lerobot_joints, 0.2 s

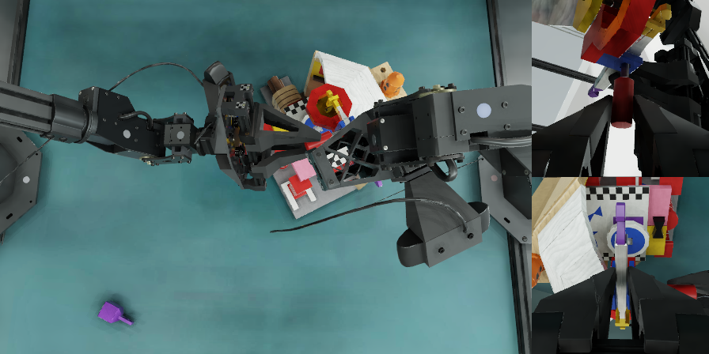R joints 8 -2 0 -12 90 -109, -5 -114 252, 19 4 -98, -42 91 -5, 7. L joints 3 13 37 5 -63 -118, 5 -52 236, -4 -98 21, 46 17 87, 13. Camera -158 14 784, 21 -3 -98, 0 -100 3
{"right_j1.pos": 8.0, "right_j2.pos": -2.5, "right_j3.pos": 0.0, "right_j4.pos": -12.3, "right_j5.pos": 90.0, "right_j6.pos": -108.6, "right_grip.pos": 10, "left_j1.pos": 3.5, "left_j2.pos": 12.8, "left_j3.pos": 37.0, "left_j4.pos": 4.5, "left_j5.pos": -63.0, "left_j6.pos": -118.4, "left_grip.pos": 18}

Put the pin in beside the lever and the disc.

{"right_j1.pos": 8.0, "right_j2.pos": -2.5, "right_j3.pos": 0.0, "right_j4.pos": -12.3, "right_j5.pos": 90.0, "right_j6.pos": -108.6, "right_grip.pos": 0, "left_j1.pos": 4.0, "left_j2.pos": 14.0, "left_j3.pos": 35.9, "left_j4.pos": 5.0, "left_j5.pos": -63.1, "left_j6.pos": -118.8, "left_grip.pos": 0}
